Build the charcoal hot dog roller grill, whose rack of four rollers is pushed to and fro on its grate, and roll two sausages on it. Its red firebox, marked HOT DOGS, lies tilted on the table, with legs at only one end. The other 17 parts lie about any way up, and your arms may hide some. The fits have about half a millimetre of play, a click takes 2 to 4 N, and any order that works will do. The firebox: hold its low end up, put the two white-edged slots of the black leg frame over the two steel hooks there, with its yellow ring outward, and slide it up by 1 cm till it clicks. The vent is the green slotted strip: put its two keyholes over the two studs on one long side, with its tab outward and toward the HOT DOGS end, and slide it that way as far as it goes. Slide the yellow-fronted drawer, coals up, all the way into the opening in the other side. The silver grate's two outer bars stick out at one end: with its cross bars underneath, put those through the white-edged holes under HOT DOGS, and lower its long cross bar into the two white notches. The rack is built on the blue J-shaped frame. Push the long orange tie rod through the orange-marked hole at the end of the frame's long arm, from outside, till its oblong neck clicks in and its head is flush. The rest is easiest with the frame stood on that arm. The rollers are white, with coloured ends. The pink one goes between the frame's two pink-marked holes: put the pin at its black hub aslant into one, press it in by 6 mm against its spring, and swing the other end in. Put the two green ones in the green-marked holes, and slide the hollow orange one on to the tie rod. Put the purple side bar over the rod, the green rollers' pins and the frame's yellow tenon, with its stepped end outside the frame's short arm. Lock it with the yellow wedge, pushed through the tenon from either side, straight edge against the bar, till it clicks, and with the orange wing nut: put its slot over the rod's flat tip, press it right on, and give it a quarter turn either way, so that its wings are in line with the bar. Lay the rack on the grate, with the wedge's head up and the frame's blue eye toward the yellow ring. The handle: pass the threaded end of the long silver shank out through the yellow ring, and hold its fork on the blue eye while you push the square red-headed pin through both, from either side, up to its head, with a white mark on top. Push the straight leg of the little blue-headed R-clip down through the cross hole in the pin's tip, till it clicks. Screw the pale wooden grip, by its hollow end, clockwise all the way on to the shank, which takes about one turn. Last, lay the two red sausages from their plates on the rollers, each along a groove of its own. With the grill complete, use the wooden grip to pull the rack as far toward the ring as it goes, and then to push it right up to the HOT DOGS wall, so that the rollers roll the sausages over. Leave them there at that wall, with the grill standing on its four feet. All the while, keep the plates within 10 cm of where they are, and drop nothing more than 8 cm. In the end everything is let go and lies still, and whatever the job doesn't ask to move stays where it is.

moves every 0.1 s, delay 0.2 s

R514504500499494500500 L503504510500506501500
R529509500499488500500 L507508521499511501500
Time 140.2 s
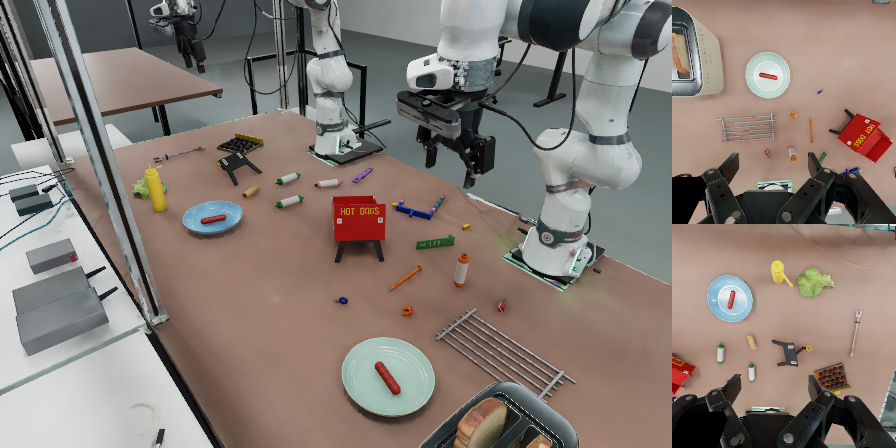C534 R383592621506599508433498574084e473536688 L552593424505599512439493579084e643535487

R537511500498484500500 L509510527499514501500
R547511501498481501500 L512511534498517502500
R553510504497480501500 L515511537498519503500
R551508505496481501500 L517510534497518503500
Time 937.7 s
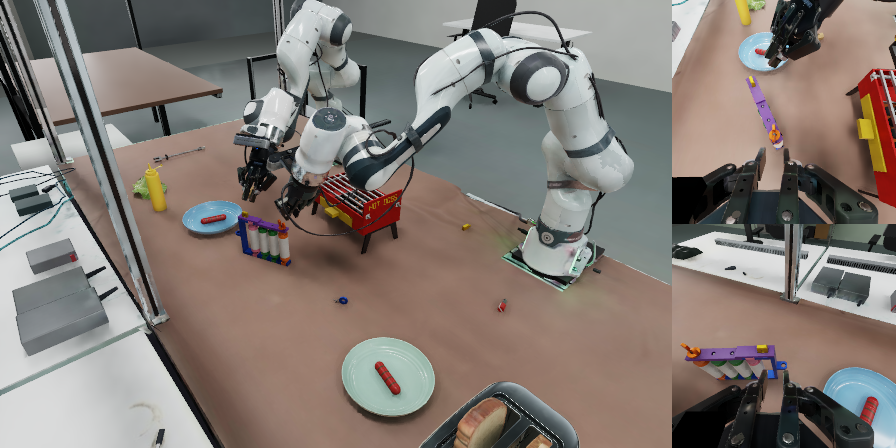C534 R434664529472573437410502543020e488556646 L470657495469588535575500566022e601558489

R503509483499498504500 L495503497504501502500
R504508483499498504500 L495503497504501502500
R504508483499498504500 L495503497504500502500
R504506483499497504500 L495503497503500502500
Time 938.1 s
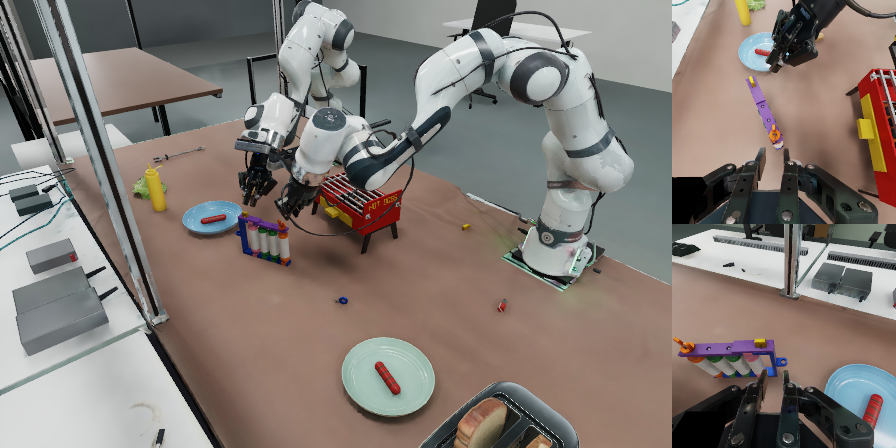C534 R434668529472573437410502544020e490558643 L470657495468588535575500566022e601558489

R505504483499497504500 L496502497
R504501483499497504500 L496501499
R504499482499497504500 L496500500
R504498482499497504500 L496500500
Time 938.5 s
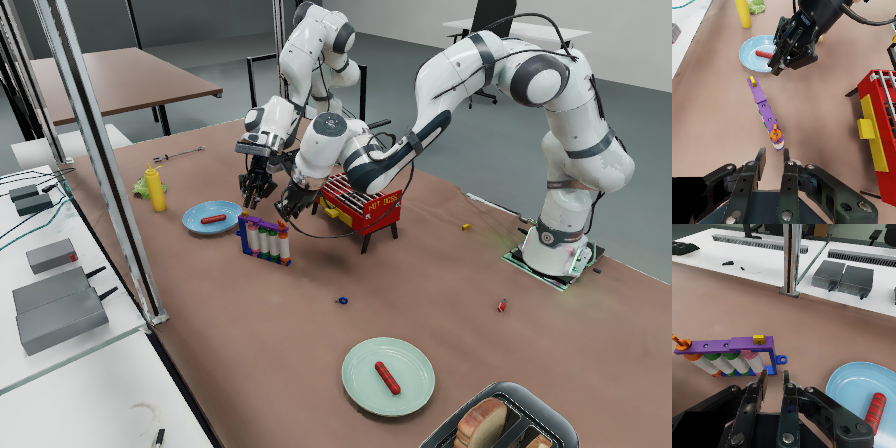C534 R434670529472573437410503544020e491560642 L469657494468587537575499566022e601559488

R504498482499497504500 L496500500
R504499483499497504500 L497500499
R504499483499497504500 L498501499
R504499483499497504500
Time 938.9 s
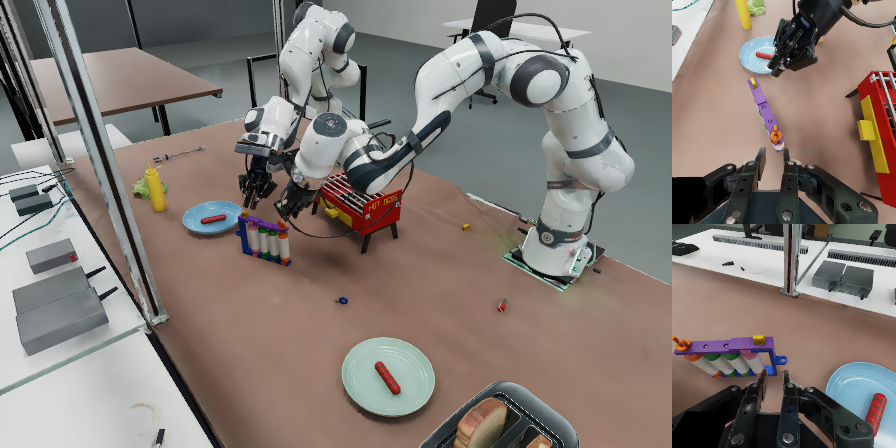C534 R434670529472573437410503544020e491560641 L469657495467587538575500566022e601559488

R504500483499497504500
R504500483499497504500
R504500485500498504500
R504501487500498503500
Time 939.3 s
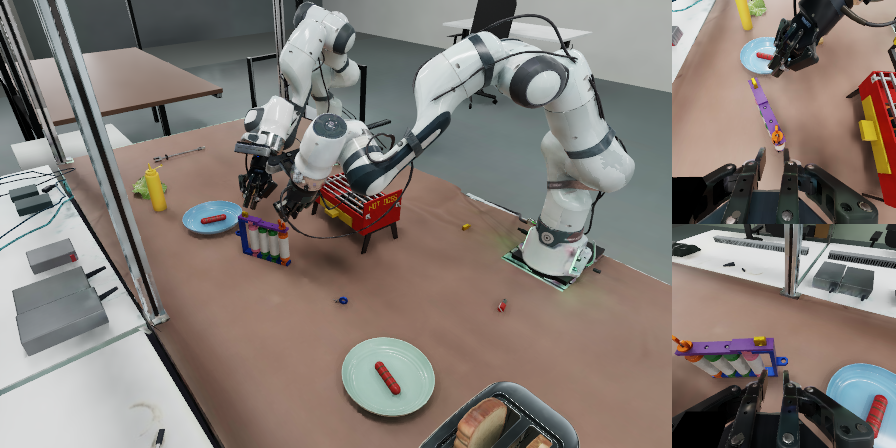C534 R434670529472572437410503543020e491560641 L469657494467586538575500566022e601559487

R503500488500499503500
R502500489500499503500
R502500489500499503500
R502500489500499503500
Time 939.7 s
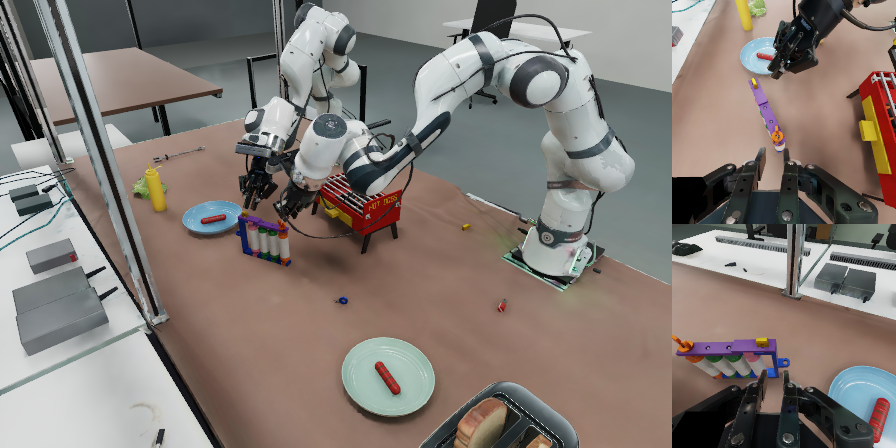C534 R434670528472572436409502542020e492561641 L468657494467586538575500566022e601559487

R502500489500499503500
R502500489500499503500
R502500490
R501501493
R500501497
R498501499
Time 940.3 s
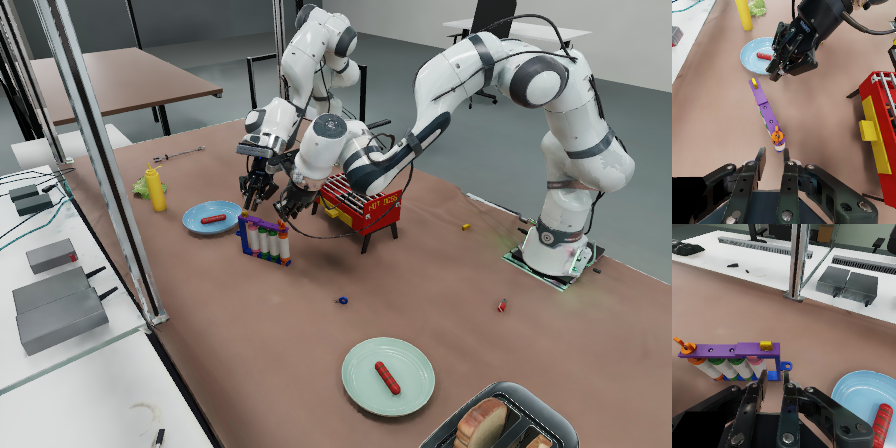C534 R435670525471571436409500541020e493562640 L468657494467586538575500566022e601559487

R498500501
R498499501
R498499501
R498499501 L498505503
R498500501 L496509504
R498500501 L495512506
R498500501 L495513506
